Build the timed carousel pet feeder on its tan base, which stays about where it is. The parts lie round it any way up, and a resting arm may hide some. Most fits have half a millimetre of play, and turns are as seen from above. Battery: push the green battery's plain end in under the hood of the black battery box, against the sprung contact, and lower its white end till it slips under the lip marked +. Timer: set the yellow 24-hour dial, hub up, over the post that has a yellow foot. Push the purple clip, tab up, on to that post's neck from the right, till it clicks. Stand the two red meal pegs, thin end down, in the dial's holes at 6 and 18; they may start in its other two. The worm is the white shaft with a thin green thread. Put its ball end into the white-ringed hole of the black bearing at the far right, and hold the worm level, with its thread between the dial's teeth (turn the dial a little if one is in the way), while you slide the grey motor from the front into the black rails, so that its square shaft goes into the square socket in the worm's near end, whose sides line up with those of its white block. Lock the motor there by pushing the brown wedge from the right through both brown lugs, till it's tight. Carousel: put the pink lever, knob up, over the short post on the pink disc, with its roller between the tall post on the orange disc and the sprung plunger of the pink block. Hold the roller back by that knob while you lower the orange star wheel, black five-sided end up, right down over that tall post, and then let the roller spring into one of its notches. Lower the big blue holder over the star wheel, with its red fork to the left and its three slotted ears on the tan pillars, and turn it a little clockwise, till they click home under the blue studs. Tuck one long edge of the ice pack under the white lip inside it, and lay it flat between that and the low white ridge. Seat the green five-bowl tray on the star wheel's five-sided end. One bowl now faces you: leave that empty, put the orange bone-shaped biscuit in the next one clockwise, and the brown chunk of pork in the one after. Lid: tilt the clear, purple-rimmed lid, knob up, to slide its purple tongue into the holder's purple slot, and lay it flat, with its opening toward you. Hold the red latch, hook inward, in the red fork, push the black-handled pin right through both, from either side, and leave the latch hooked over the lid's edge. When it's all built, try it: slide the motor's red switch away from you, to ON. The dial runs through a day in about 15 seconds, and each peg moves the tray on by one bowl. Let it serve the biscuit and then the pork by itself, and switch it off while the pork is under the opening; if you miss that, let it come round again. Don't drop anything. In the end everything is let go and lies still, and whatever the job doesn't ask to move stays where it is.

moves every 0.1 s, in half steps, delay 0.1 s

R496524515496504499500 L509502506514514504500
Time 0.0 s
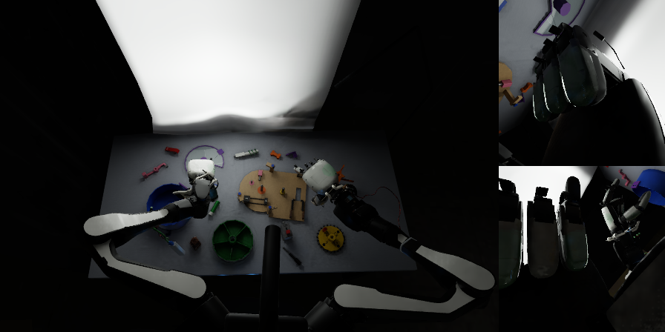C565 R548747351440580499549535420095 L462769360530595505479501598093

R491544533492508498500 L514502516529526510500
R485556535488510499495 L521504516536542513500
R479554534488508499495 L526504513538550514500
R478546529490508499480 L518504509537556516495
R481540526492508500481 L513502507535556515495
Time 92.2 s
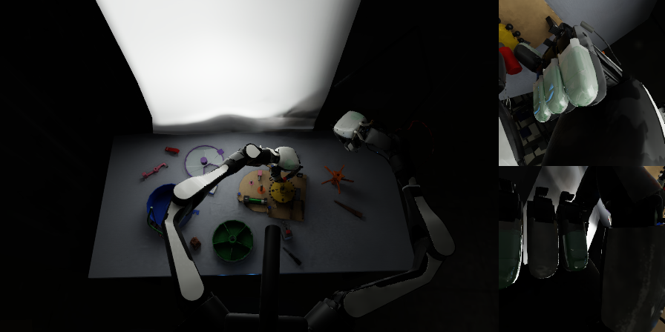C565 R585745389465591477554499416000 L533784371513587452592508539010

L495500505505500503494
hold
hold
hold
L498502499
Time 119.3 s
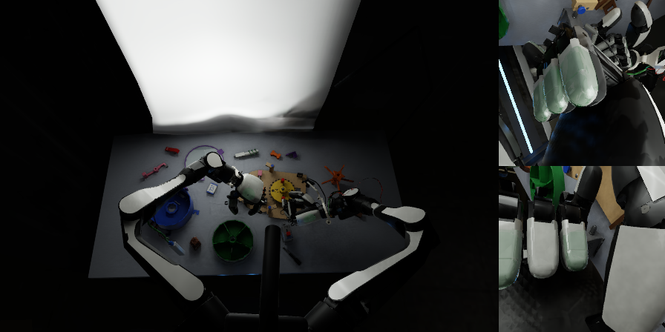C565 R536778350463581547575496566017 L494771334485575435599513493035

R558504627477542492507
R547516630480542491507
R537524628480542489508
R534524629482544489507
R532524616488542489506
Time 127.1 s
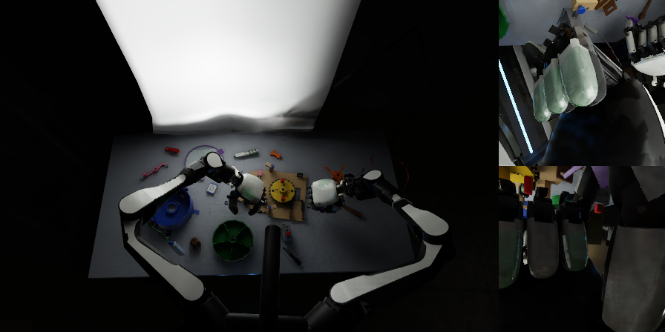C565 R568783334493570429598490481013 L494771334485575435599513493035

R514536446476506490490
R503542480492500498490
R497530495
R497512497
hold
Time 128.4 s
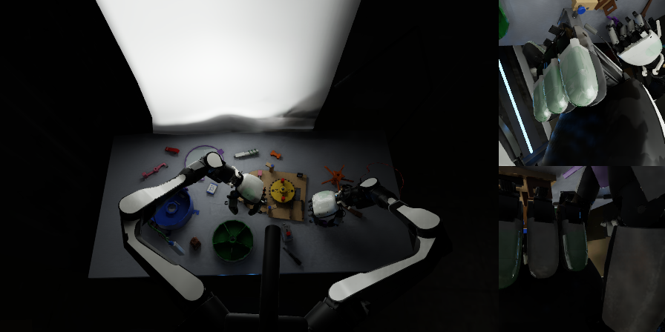C565 R570790327494560420597484481013 L494771334485575435599513493035

R503512503478500505490
R501514504480498505490
R500516500489498503490
R498520499
R499512498
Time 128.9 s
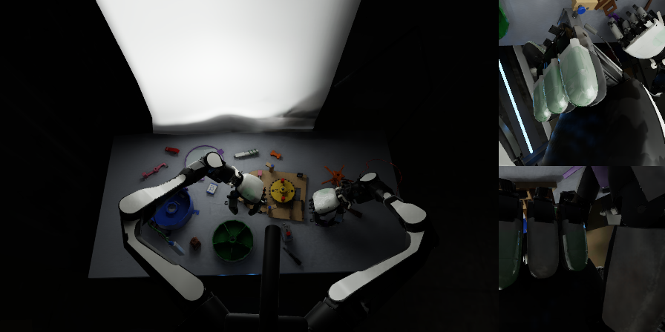C565 R571792327492550414597485483013 L494771334485575435599513493035

R501508498
R500500500500500500490
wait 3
R500502500500500500518
R500502500500500500518
R500502500500500500514
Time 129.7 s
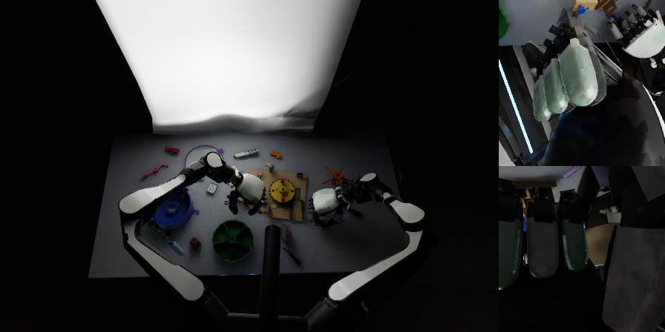C565 R571792327492549413597486483015 L494771334485575435599513493035

R500500500500500500509
R500500500500500500507
R500500500500500500506
R500500500500500500505
R501500498500500500505
R500500500500500500505
R500500500500500500505
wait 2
R500498500512502501505
R500498500524502502505
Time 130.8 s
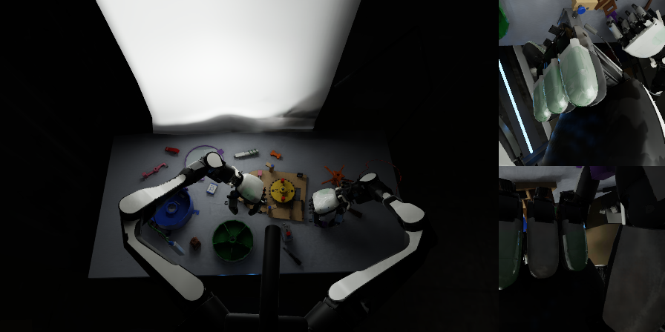C565 R570793328492551414598486483022 L494771334485575435599513493035

R504494493529504501505
R506494491531506502505
R507496489531508502505
R509502488529508501505
R510504486523506500505
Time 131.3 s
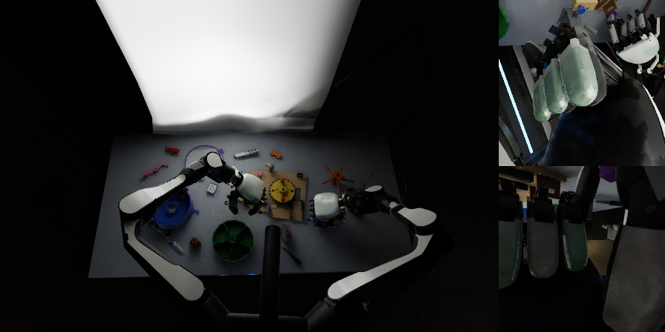C565 R569793329487575436597498477022 L494771334485575435599513493035

R508508486519506499505
R505504489510504501496
R505502487
R505500495
R503500497
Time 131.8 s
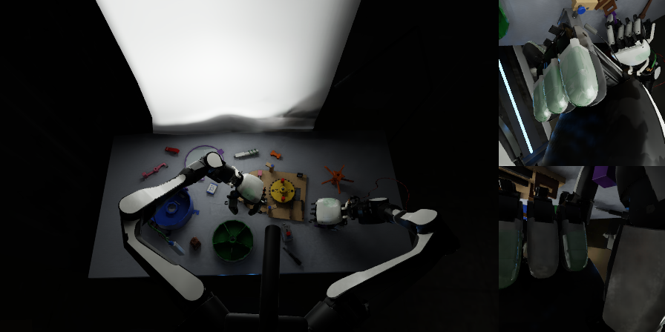C565 R570794328484581443597501474022 L494771334485575435599513493035

hold
hold
R502500499501500498490
R502500499501500498490
R502500499500500500493
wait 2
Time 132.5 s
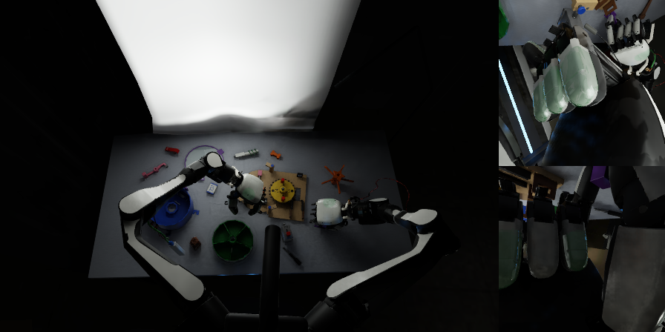C565 R570794327485581443597500474015 L494771334485575435599513493035

hold
hold
R500500500500500500487
R500500500500500500487
R500500500500500500490
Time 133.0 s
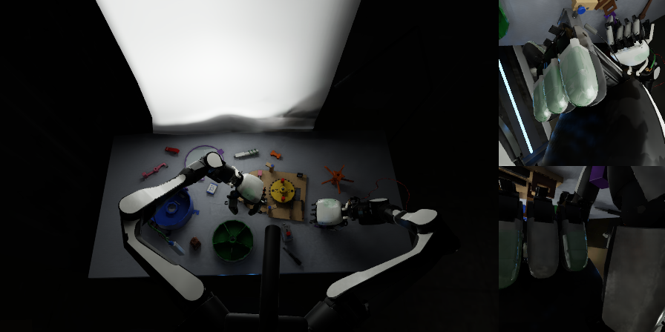C565 R570794327484580443597501475013 L494771334485575435599513493035

R500500500500500500490
R500500500500500500490
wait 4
R500474500
R499450502
R483430525501496504490
R469424548502494509490
R454438566508494510490
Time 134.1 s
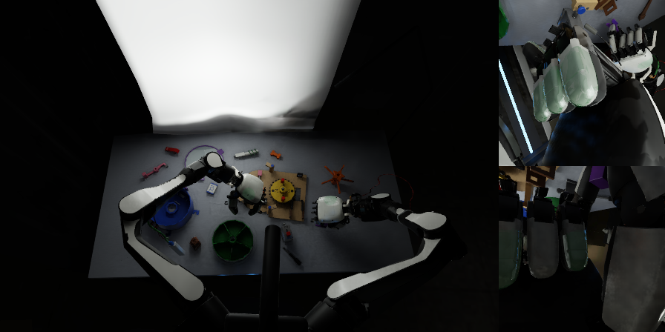C565 R568784328486578439597500477013 L494771334485575435599513493035

R448452571510496511490
R449460569510496511490
R456472550506496508490
R456476550505498505490
R451476553505496505490
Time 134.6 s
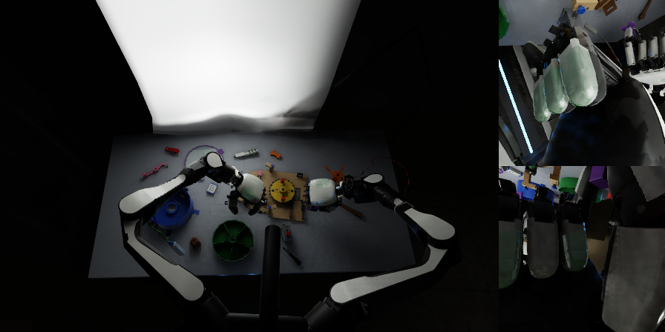C565 R560777340483579441598505479013 L494771334485575435599513493035

R442472563507496506490
R452478547505496505490
R450482549503496503490
R449484551502496499490
R445484554504496499490
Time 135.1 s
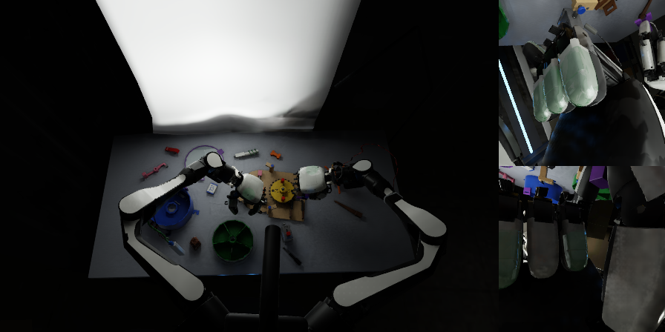C565 R551773350484579441598506481013 L494771334485575435599513493035

R457486538
R469504525501496498490
R478518519499496496490
R481524516499496496490
R483518510
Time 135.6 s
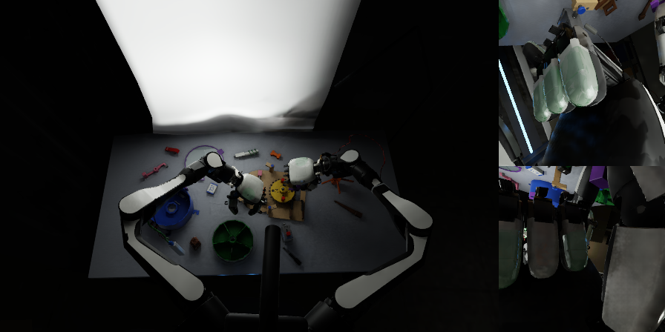C565 R544773358487580442599504484013 L494771334485575435599513493035

R491516504
R496516501
R498516499
R498518499
R498516499
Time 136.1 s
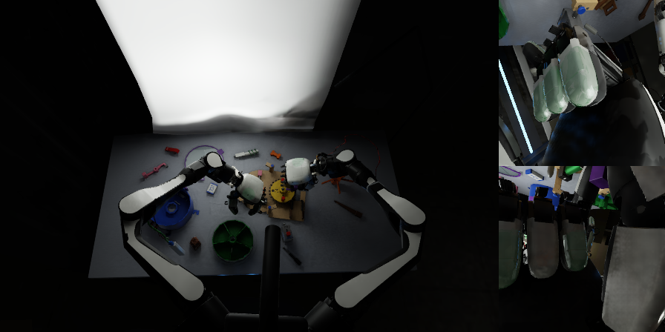C565 R542777359488580442599503485013 L494771334485575435599513493035

R498514499
R498508499
R498504499
hold
hold
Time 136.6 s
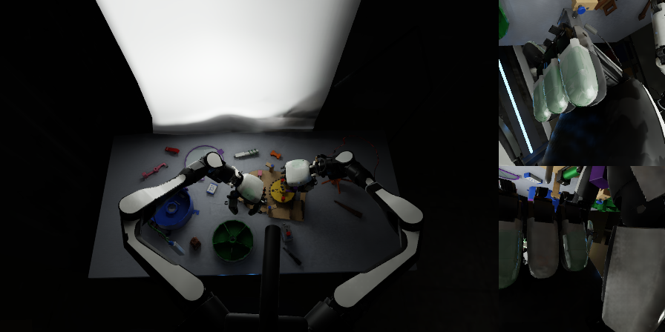C565 R542779359488580441599503485013 L494771334485575435599513493035

hold
R497506503
R495510503
R494514500498498499490
R494514498
R496508499
hold
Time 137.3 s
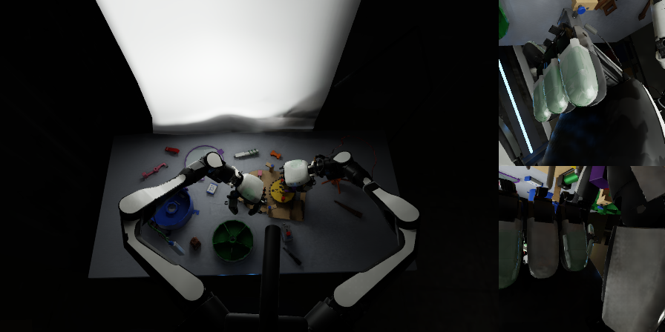C565 R541782359489580441599503485013 L494771334485575435599513493035

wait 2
R501500498
hold
R502500499
hold
R501498498
R499500498
R498500499
R496500499
R494498500
R492498500
R487500501
R483500502
R485500500
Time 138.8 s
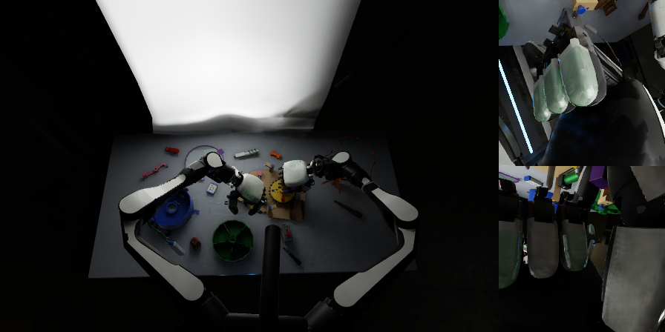C565 R540782359488580440599503485013 L494771334485575435599513493035

R492500500
R496500501
hold
hold
hold
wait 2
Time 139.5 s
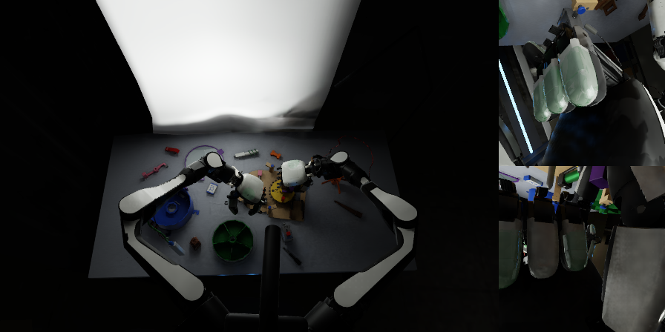C565 R539782359489579440599503485013 L494771334485575435599513493035

R500500500
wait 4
R502500501
R502500501500500500514
R500498500500500500510
R500498500500500500507
hold
R502496499
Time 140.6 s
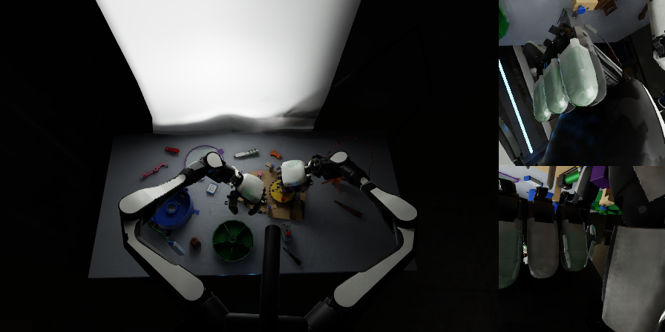C565 R539782359489580441599503485014 L494771334485575435599513493035

R502490499
R502486501
R502484501
R502488501
R502492501
R498496501500500500510
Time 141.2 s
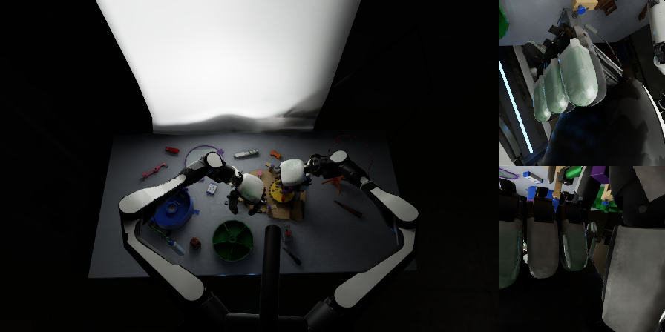C565 R538780359489580441599503486014 L494771334485575435599513493035

R493496502500500500510
R491494504500500500519
R489494503500500500517
R489494503499500502522
R491496504498500501518
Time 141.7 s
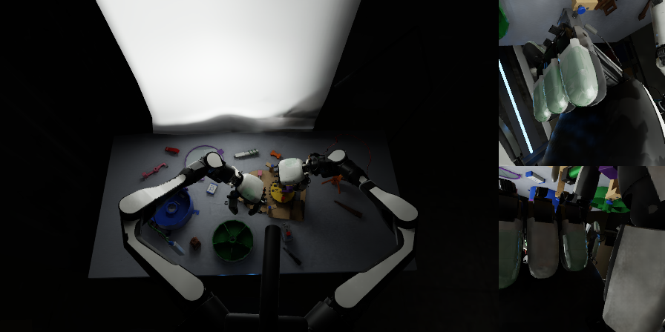C565 R536779360489580441599503485029 L494771334485575435599513493035

R491496504498500499522
R493496504500500500517
R496498501499500502513
R500500500499500502509
R502504501500500500507
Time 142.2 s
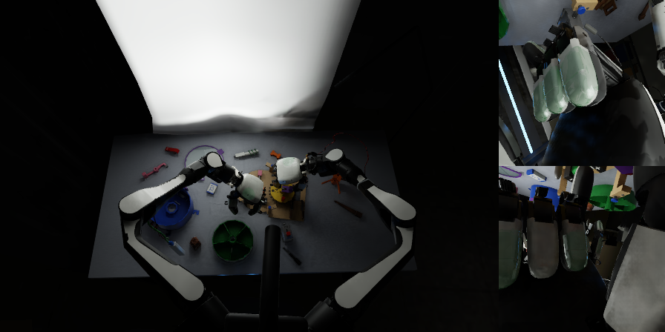C565 R534779360489580441599503485044 L494771334485575435599513493035

R502508501500500500506
R502512499498500499505
R502512499498500499505
R501506498498500499505
R499502498498500501505
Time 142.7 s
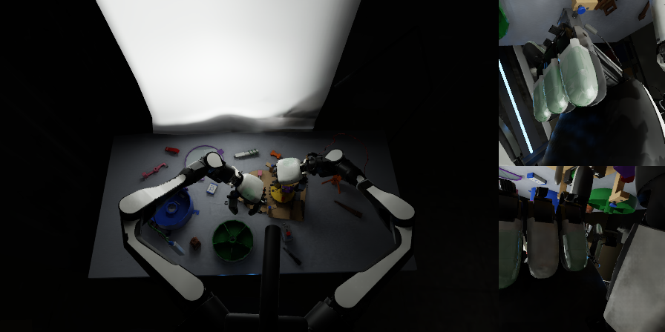C565 R535781361489580441599502485046 L494771334485575435599513493035

R498500499499500502505
hold
hold
hold
R501502496498500499496
R502504494
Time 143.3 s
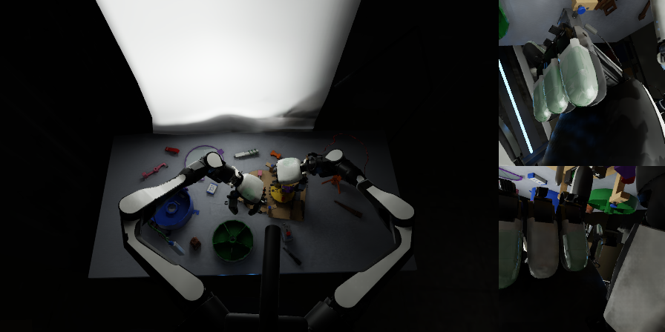C565 R535781361489580441599503485047 L494771334485575435599513493035

R502504494500500500493
R503504495500500500494
R501502496498500501488
R497500497498500501490
R492500498499500502486
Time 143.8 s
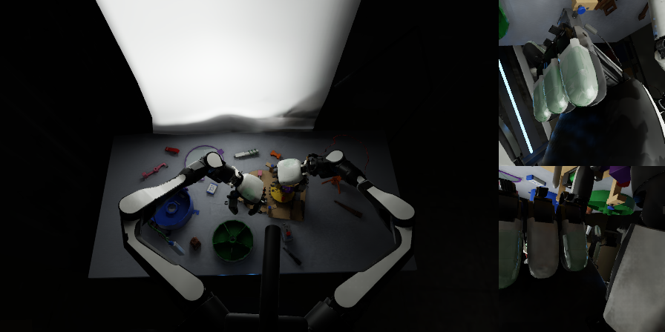C565 R535781360488580441599503485037 L494771334485575435599513493035

R495502497500498500490
R499502498500500500489
R500500500500500500493
R500500500500500500495
hold
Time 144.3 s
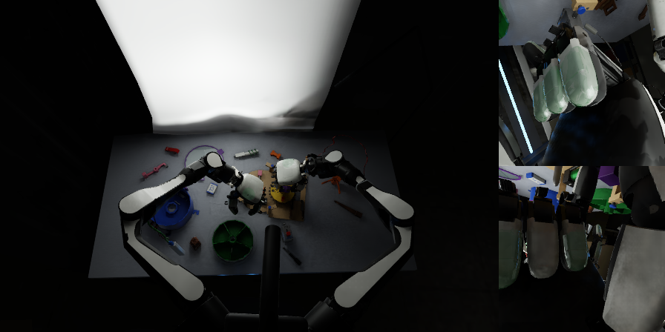C565 R534781360488580441599503485028 L494771334485575435599513493035

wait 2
R500502500500500500507
R498502499
R502498501501500498520
R503494503501500498519
R501494502500500500513
R503494503500500500509
R504496501500500500507
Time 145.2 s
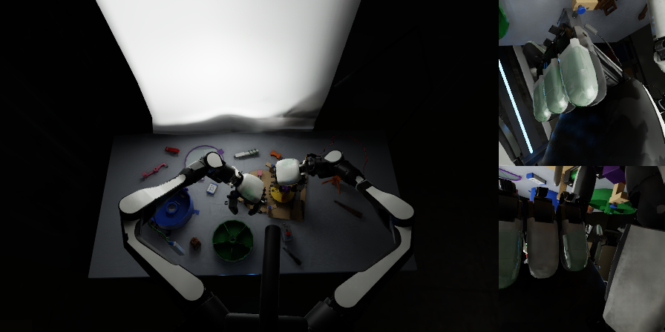C565 R534781360489580441599503485036 L494771334485575435599513493036

R504496501500500500506
R506498500500500500506
R506498502500500500505
R506498500498500499505
R506498500498500499505
R504500499500500500505
R506498502500500500505
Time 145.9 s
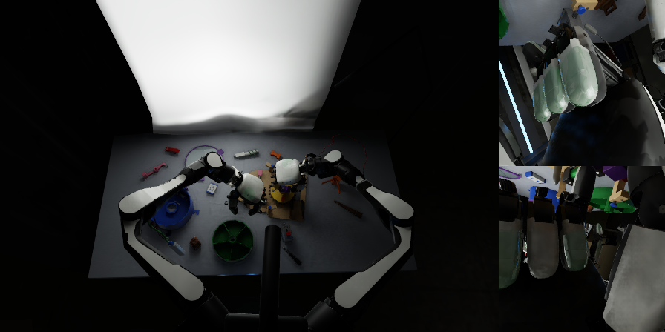C565 R534781360489580440599503485037 L494771334485575435599513493036

R506498502500500500505
R506498502501500498505
R506500502501500498505
R506498502500500500505
R506498502500502500505
R506500502500500500505
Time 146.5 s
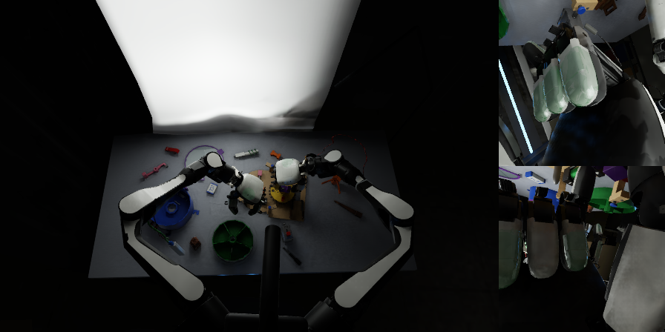C565 R534781360489580441599503486037 L494771334485575435599513493036

R506500502500500500505
R506498502498500499505
R506498502
R506500502
R506500500
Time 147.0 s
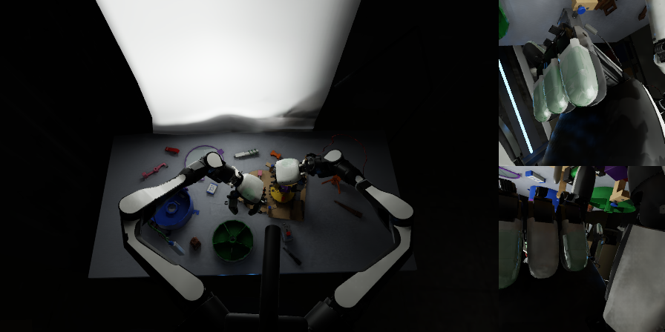C565 R534781360489579440599503486037 L494771334485575435599513493036

R506498500
R506498500
R508498502
R508500502
R508476500 L503502528507484498500
R508450500 L507506553514466495500
R508442500511498505500 L508508587520446493500
R510448501520496509500 L506510603523436492500
R520472480532492512500 L504514611522432493500
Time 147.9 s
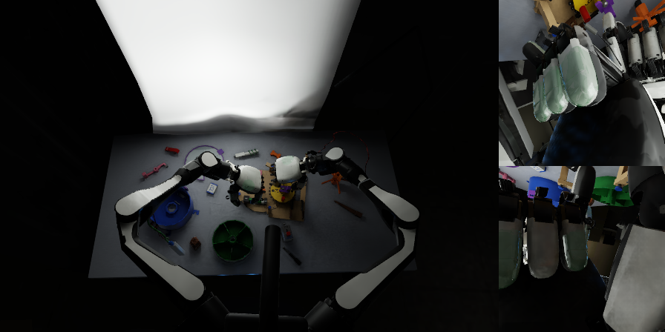C565 R533773360488582444599507489037 L496772349508583444597507524036

R526490465544488514500 L500516610521430497500
R533506445543488511507 L499520607520430501500
R537514437540490506507 L498524603520432503500
R536518435539492502510 L496526596519432507496
R534518434537492499509 L498528586516432510500
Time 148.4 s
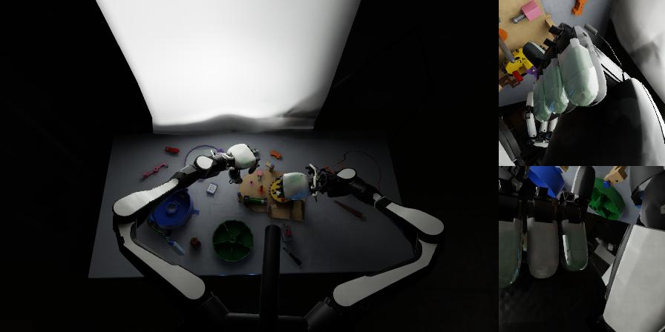C565 R535772352482597484598519508040 L494776376532591474566499575036

R530518433533494498511 L496526578512436516495
R528518433530494495509 L496526569506434516500
R525518434529494493510 L497524557500430515500
R523516436531494492508 L492522556502434523500
R521516435531494492507 L491524541498438524500
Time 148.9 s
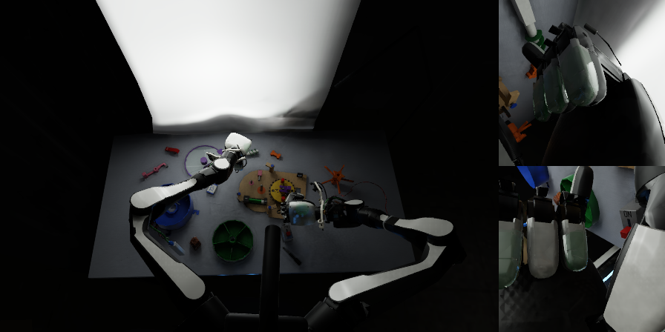C565 R538773341483597515597514521046 L490782392526597496521498598034

R520520433527494491506 L496526532496442522500
R518522441521496489506 L501526519495456517500
R516520448518496488505 L505524512496468514500
R511514466508498494505 L507516504498484508500
R507510481499500498505 L508506500
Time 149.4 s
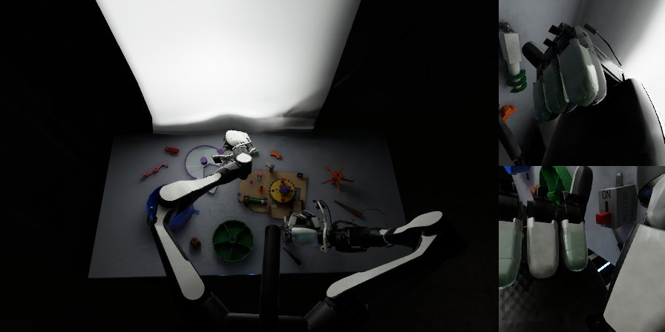C565 R541776329489591540596499528048 L488787398510600501481500598034

R503502495498500499505 L506502500
R502498501500500500505
R502498501500500500505
R501498502500500500505
R501498502500500500505
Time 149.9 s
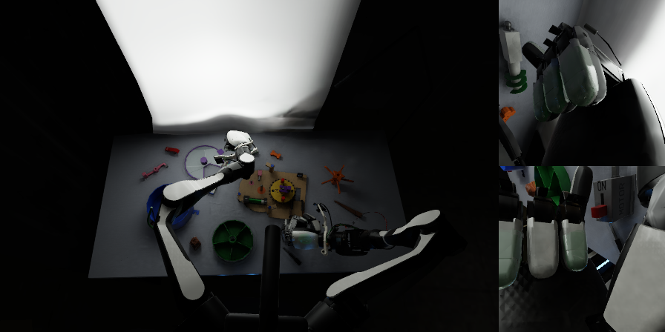C565 R542777328489591539596499528048 L488787398509600501481500598034

R501498502500500500505
R502498501500500500505
R501498502502500501505
R503496503502500501505
R502498501500500500505
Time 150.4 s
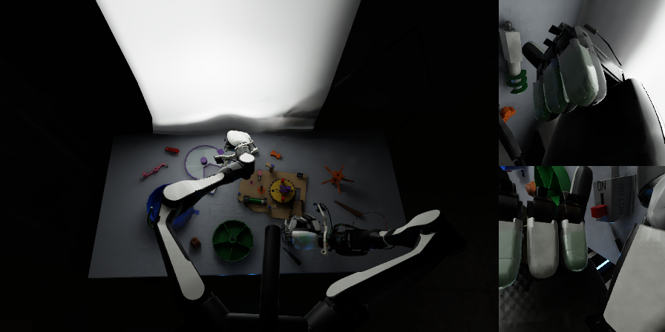C565 R541777328489591539596499528048 L488787398509600501481501598034

R504498501500500500505
R503498503500500500505
R503498503
R503496503
R501496502
R503498503
hold
R503498503
R503496503
R503496503
hold
R487512480500504500500 L496516515
R473524460500506500500 L494530531
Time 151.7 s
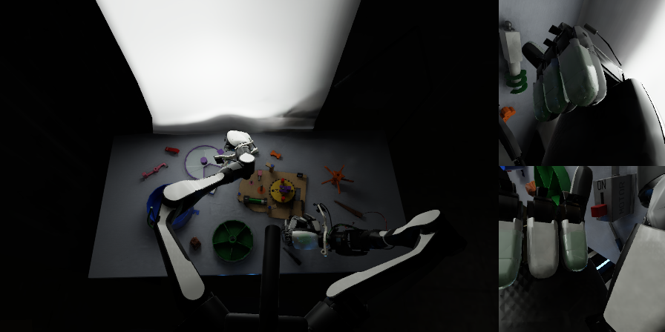C565 R541777328490590541596499527048 L488788399509600502480500598033

R473528454494504500500 L495528528
R473530454493502502496 L497526510
R476528465498504501500 L501524502
R477530463494504500500 L502526499
R478526467493504502500 L500522500
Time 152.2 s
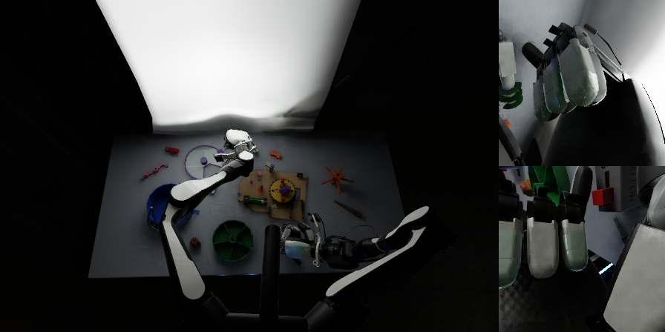C565 R536782321491591541597499524048 L487793402510600501480501598033

R483516477 L498514499
R490516489 L500510500500500500491
R494516498 L500506500500500500491
R497516503 L501506498500500500494
R498516506 L499506498
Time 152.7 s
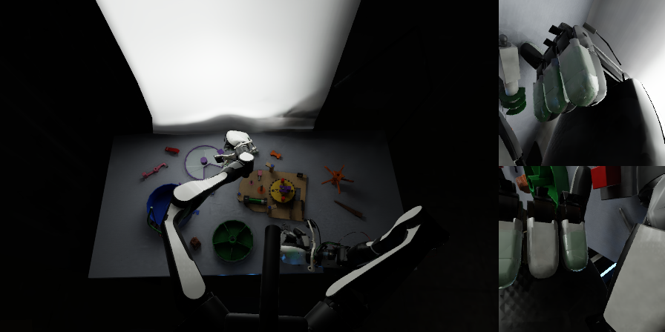C565 R533786317491592539597501522048 L487795403510600502479501598026

R498516506 L499506498
R498514506 L499506498
R499508504500500500491 L499508498500502500490
R499504502502500501491 L499510498500502500490
R499500502502500501482 L499510498498502501479
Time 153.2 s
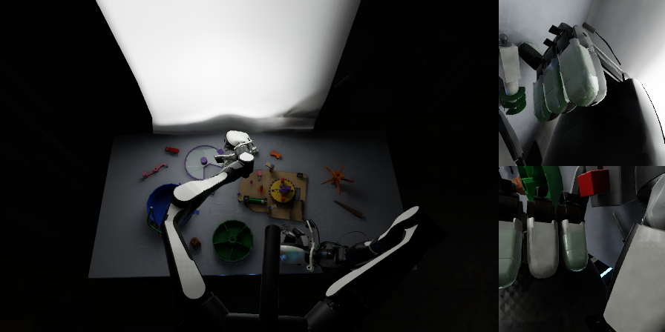C565 R533789318491591539597500522043 L488795403510599502480500598018

R499502502500500500486 L496508499498500501484
R499500502500500500491 L494506498499500502489
L495506497499500502489
L495506497499500502489
L495506497
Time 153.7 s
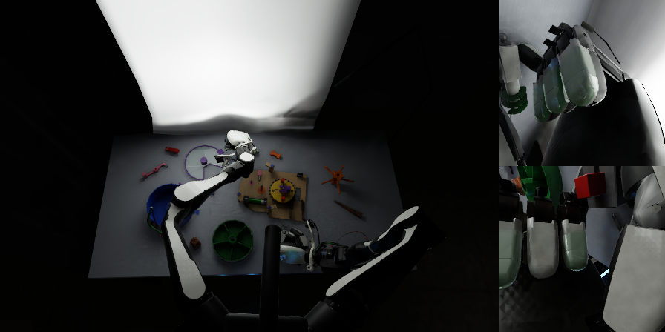C565 R533789318491591539597500522030 L488796403510599502480500598015

L497506495
R502500501500500500483 L497506495
R502500501500500500483 L497506497
R502500501500500500486 L497506497
R502500501500500500486 L497506495
R502500501500500500486 L495506497
L497506497
L497506497
L497506495
L495506495
L497506497
L495506497
L497506495
L497506497
L495506497
L497506497
L497506497
L495506497
L495506497
L495506497
L495506497
L495506497
L495506497
L497480497
L497452497
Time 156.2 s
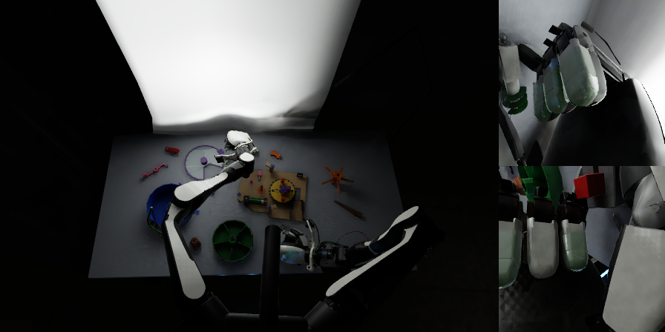C565 R533789318491592539597500522029 L488795402509600501481500598015

L517444506503516497490
L540446523510534494490
L564462523512550493490
L582472517512558493490
L594476510512562493490
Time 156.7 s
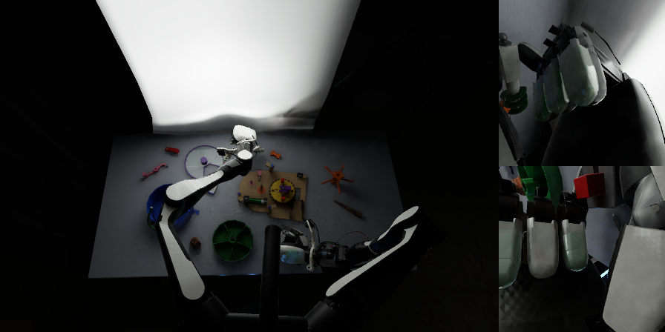C565 R533789318491592539597500522029 L495788405511599503504497600015

L598476503512562495490
L599476493509562496490
L602474483509562496490
L598472474508560494490
L591472468507562496490
